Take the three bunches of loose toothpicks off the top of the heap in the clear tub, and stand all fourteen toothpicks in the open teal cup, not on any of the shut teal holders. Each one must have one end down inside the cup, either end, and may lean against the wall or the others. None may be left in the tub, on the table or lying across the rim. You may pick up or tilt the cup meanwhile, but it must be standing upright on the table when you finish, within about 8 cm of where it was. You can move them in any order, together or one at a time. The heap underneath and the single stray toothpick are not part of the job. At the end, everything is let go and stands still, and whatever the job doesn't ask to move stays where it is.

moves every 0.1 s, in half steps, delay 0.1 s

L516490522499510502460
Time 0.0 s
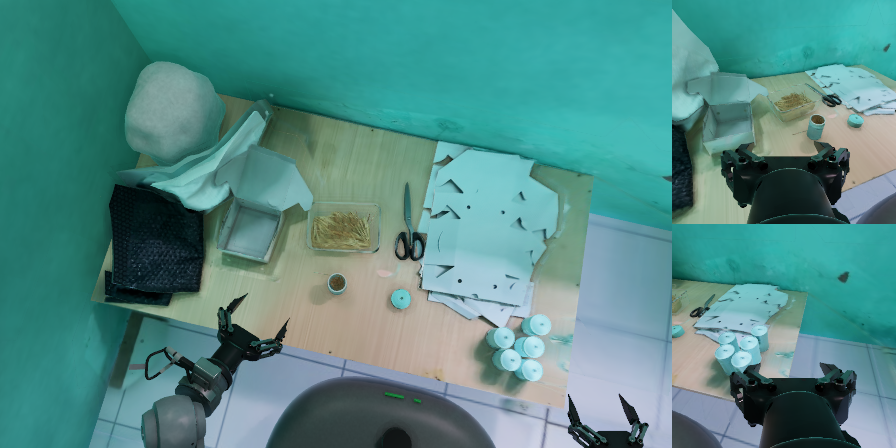C577 R625778227499559581600500501097e577738092 L470776274544559568584499446097e440741132

L535480544495522505460
L541474551498524507460e352474594
L539480552496524507460e302398610
L539494545491528513462
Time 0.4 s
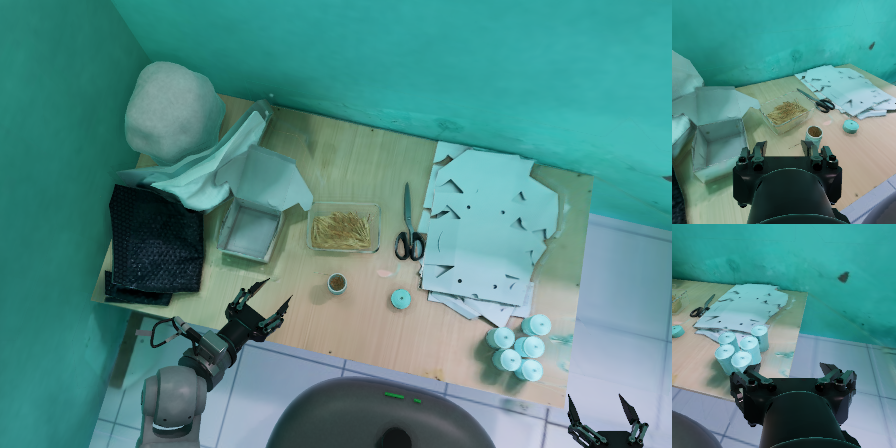C577 R625778227499559581600500501097e577738092 L477771282551561560576500435049e421738147

L529500538493522512476
L529502540495522512490
L536502548494526514500
L524500541495518514500e446416622
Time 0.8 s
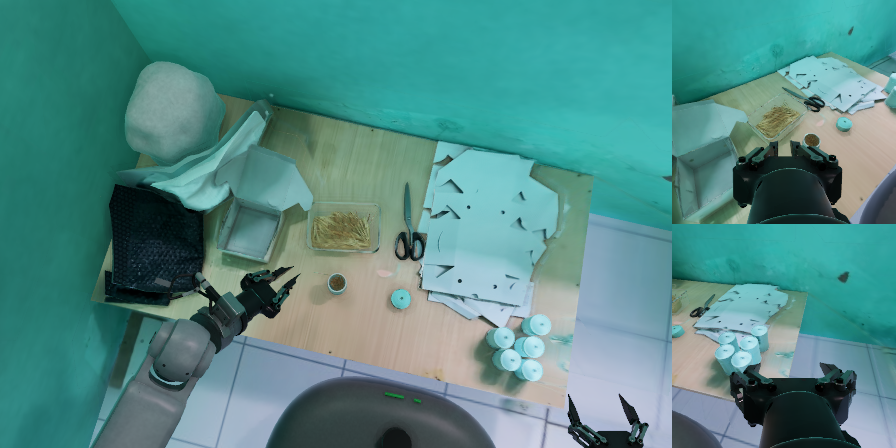C577 R625778227499559581600500501097e577738092 L485770290556568547563502422018e395720174

L523506539494518514500e464406626
L535510544492526517500
L534510555494528522500
L529518552492528525500
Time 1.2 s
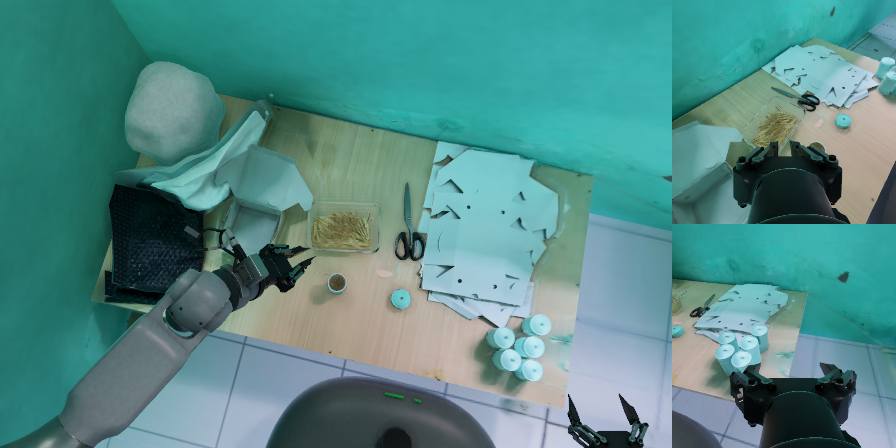C577 R625778227499559581600500501097e577738092 L492771298555576534548504413018e389698204

L523522548493528527500
L517526545493526527500
L520530536493524527500
L523526537495524526500
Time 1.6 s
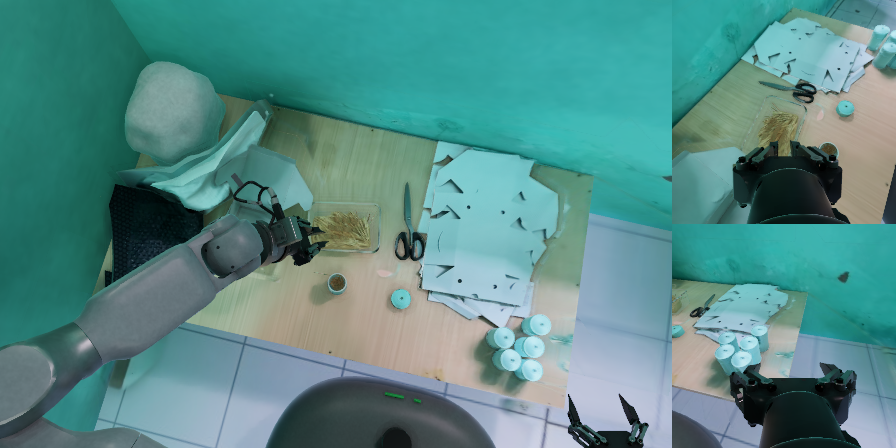C577 R625778227499559581600500501097e577738092 L498777305546587519529505404018e402666237

L524524533495524526500
L521526532493524527500e611448582
L518526526493522527500e617454572
L513526523495520526500
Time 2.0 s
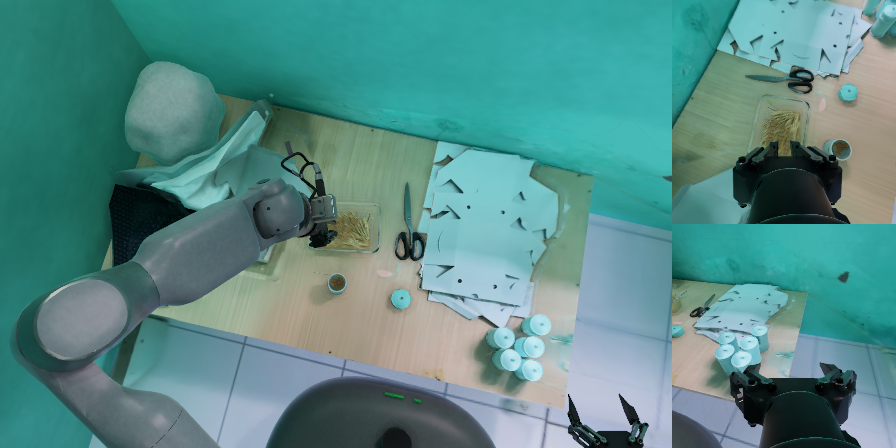C577 R625778227499559581600500501097e577738092 L502782310530595507510504401018e423654255

L506518513498512517500
L505516509498512515500
L504518507496514518500
L506518509498514517500e582482525
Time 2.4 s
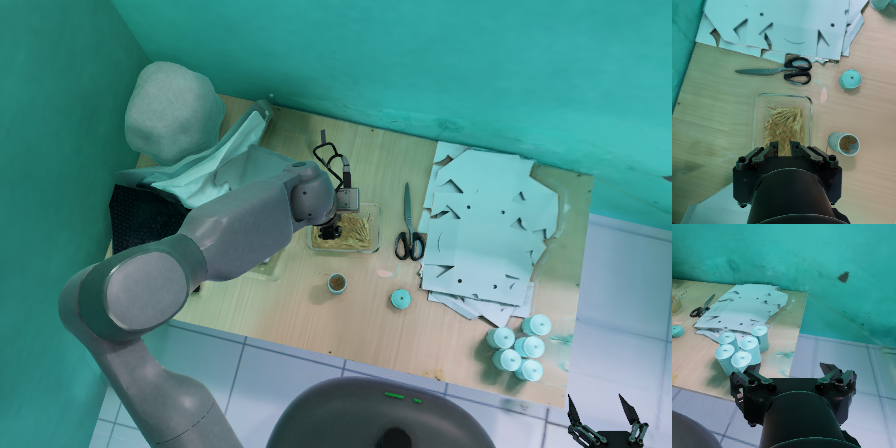C577 R625778227499559581600500501097e577738092 L503787311517598501498501400018e438651263

L502510508499506511500e560482515
L499508504499506511500
L499510504499506511500
L502512501499508511500
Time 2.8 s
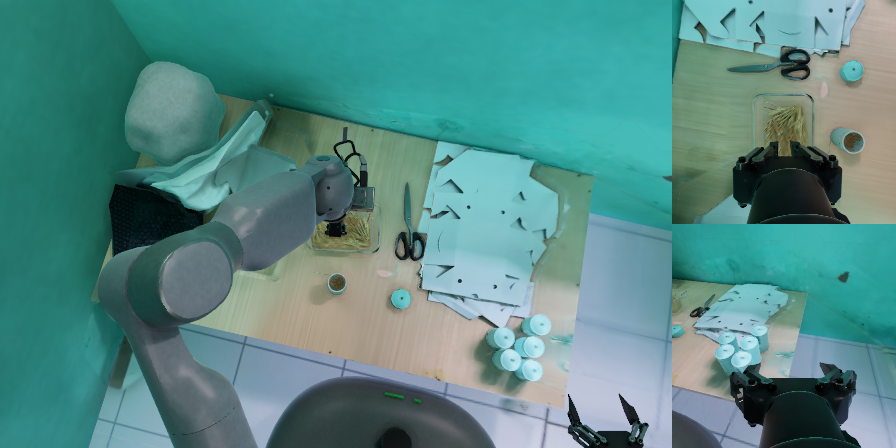C577 R625778227499559581600500501097e577738092 L504789312509600499492500400018e450648267

L501512502499508511500
L501512502497508513500e558492509
L501510502498506509500e554490506
L499504504
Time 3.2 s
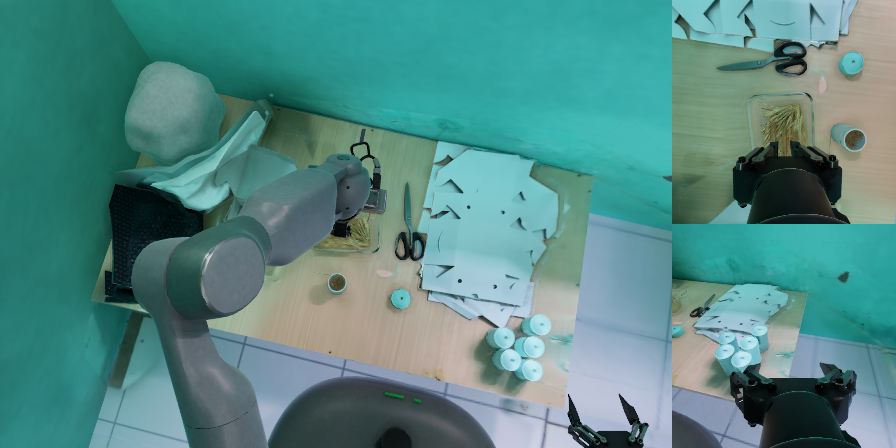C577 R625778227499559581600500501097e577738092 L504792312501600497486497401018e459648269

L495500504
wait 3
L504502501
L508506498
L510506497
